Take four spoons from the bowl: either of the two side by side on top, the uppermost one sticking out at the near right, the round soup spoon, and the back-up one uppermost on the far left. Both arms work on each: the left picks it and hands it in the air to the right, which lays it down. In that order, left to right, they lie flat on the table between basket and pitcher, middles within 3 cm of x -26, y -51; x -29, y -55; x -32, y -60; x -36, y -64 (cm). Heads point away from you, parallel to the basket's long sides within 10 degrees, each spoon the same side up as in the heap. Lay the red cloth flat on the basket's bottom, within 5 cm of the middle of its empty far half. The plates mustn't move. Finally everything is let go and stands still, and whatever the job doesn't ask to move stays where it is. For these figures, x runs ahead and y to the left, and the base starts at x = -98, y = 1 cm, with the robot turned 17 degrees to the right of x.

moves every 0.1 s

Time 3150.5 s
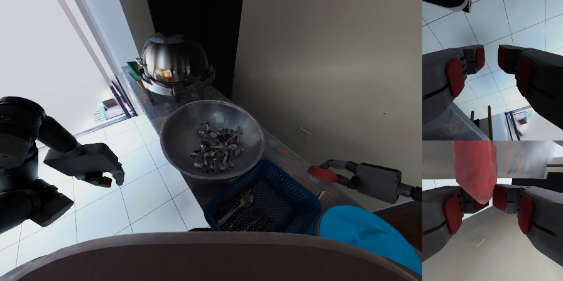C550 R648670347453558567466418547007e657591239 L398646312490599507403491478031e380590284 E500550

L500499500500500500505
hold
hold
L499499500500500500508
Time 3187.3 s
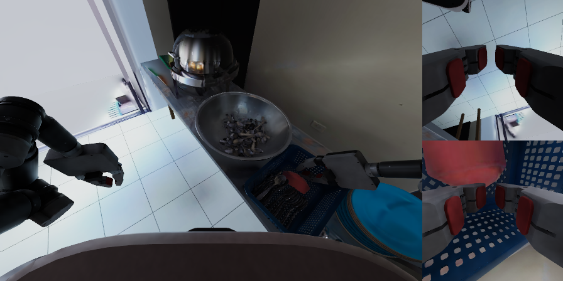C551 R614663332467584543448446566019e665557234 L396644310490599507402491480028e377588282 E500550

R501501499e501505496 L500500500500500500508
hold
R500497503501500501507
R501499502501500500505 L500499500500500500506
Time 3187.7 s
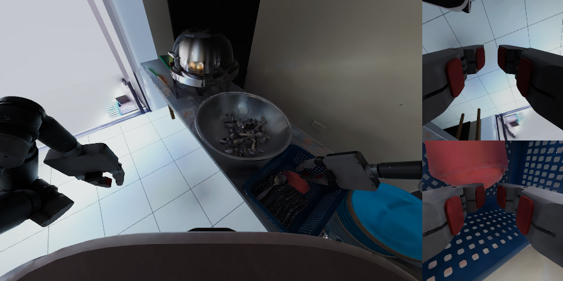C551 R614664332467584543448446566024e665559233 L396644310490599507402491480031e377588282 E500550

R502499502 L500499500500500500506
R502500501500500500505
R501500501
R502499501 L500500500500500500506
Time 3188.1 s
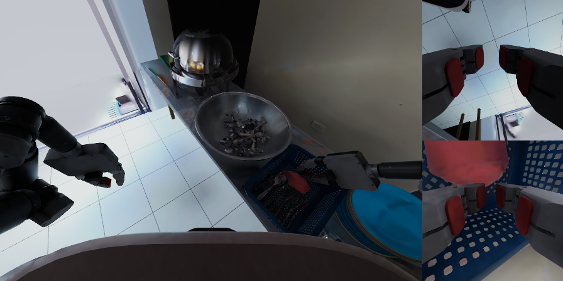C551 R615664332467584543448446566024e665559233 L396644310490599507402491480032e377588282 E500550

R502499502
R502499502
L500499500500500500507
R501499501
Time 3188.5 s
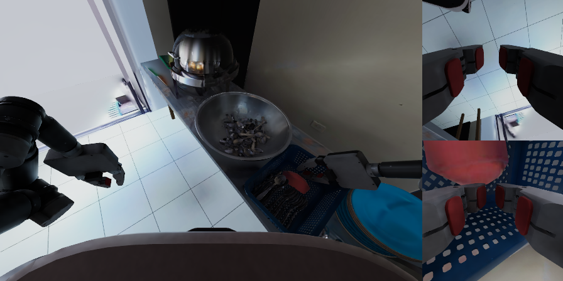C551 R615664333467584543448446566024e665558233 L396644310490599507402491480029e377588282 E500550

R501499501
R502498501 L500500500500500500505
R502498501 L500500500500500500506
R502499502
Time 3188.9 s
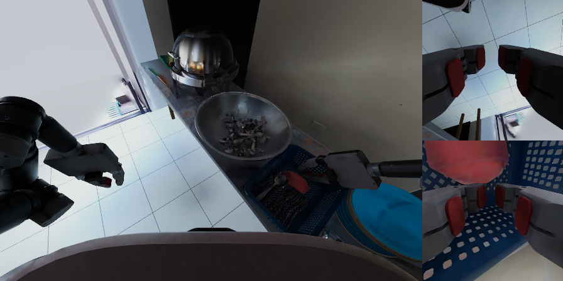C551 R616663333467584543448446566024e665558234 L396644310490599507402491480026e377588282 E500550

R501499501
L500499500500500500508
hold
hold
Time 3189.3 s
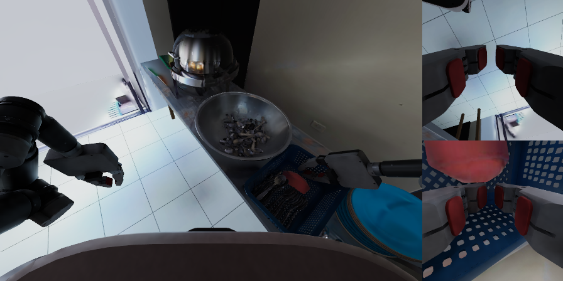C551 R617663333467584543448446566022e665558234 L396644310490599507402491480023e377588282 E500550

R500499500500500500505 L500500500500499500507
hold
hold
L500499500500500500507
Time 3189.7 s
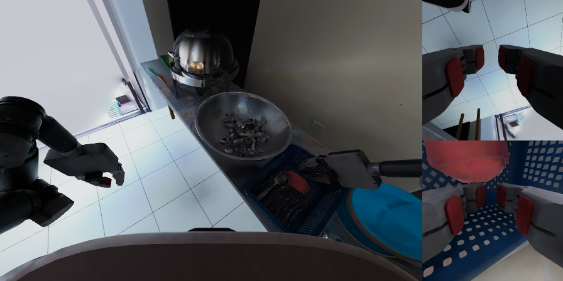C551 R617663333467584543448446566028e665558234 L396644310490599507403491479033e377588282 E500550

hold
hold
L499500500500500500505
R500500500500500500505 L500500500500500500505
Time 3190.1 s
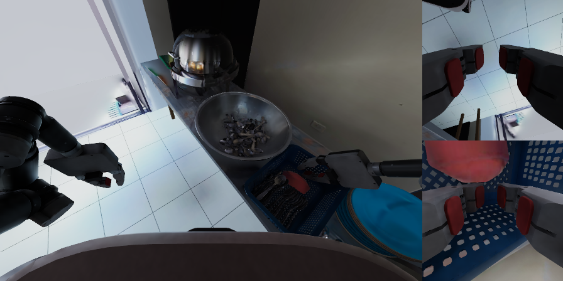C551 R617663333467584543448446566029e665558234 L396644310490599507403491479033e377588282 E500550

hold
hold
L499499500500500500507
hold
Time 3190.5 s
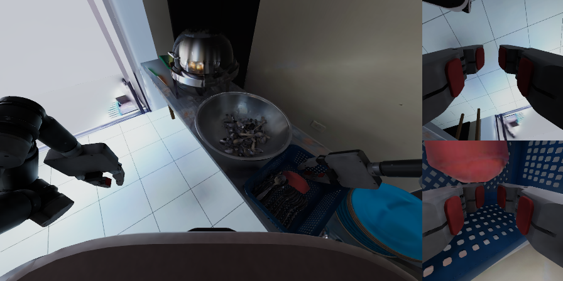C551 R617663333467584543448446566028e665558234 L396644310490599507403491479027e377588282 E500550

hold
L500500500500500500509
hold
hold
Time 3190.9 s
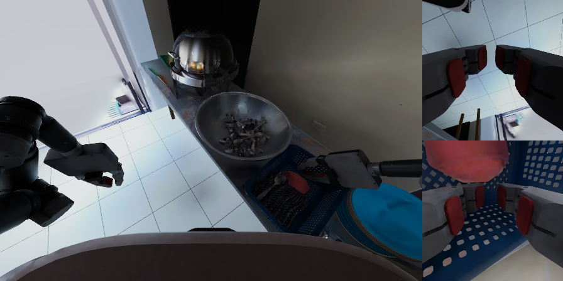C551 R617663333467584543448446566027e665558234 L396644310490599507403491479028e377588282 E500550

L500499500500500500506
hold
hold
L500500500500500500505
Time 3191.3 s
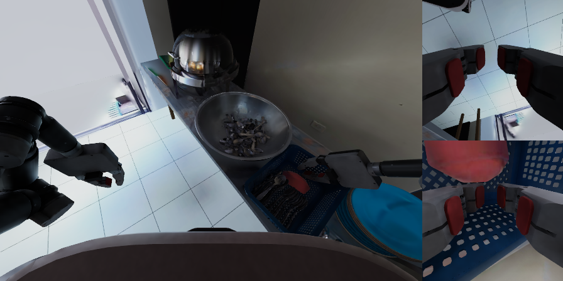C551 R617663333467584543448446566026e665558234 L396644310490599507403491479030e377588282 E500550

L500499500500500500507
hold
R500499500500500500505
L500500500500500500507
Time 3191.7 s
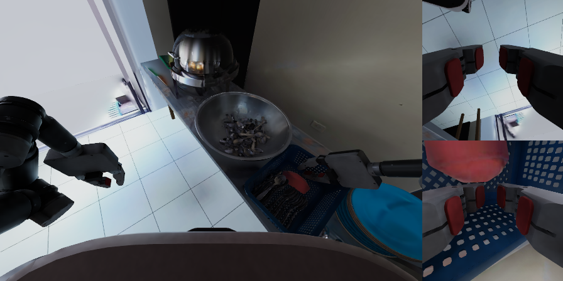C551 R617663333467584543448446566025e665558234 L396644310490599507403491479032e377588282 E500550

hold
hold
L500499500500500500509
hold
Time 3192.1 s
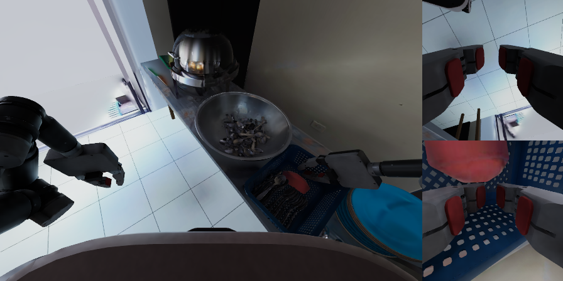C551 R617663333467584543448446566024e665558234 L396644310490599507403491479028e377588282 E500550

hold
L500500500500500500507
hold
hold
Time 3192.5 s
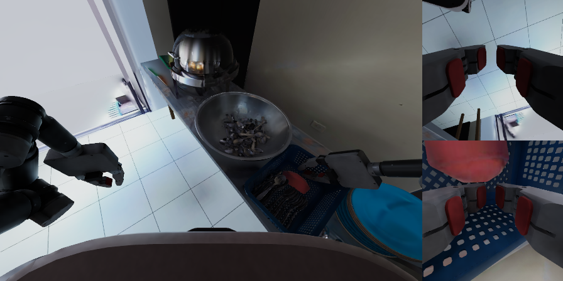C551 R617663333467584543448446566023e665558234 L396644310490599507403491479028e377588282 E500550

L500499500500500500506
hold
hold
hold
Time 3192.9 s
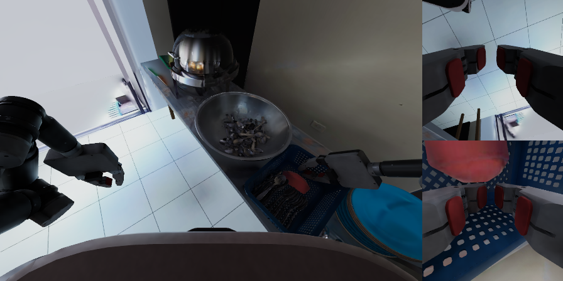C551 R617663333467584543448446566022e665558234 L396644310490599507403491479025e377588282 E500550

L500500500500500500507
hold
hold
L500499500500500500508
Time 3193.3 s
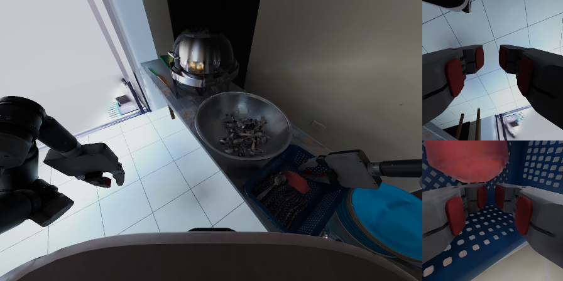C551 R617663333467584543448446566025e665558234 L396644310490599507403491479033e377588282 E500550

R500500501500500500505
hold
L500500500500500500507
hold
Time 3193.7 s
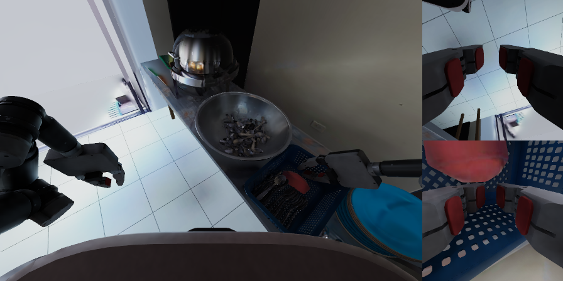C551 R617663333467584543448446566027e665558234 L396644310490599507403491479029e377588282 E500550

hold
L500499500500500500505
L500499500500500500506
hold
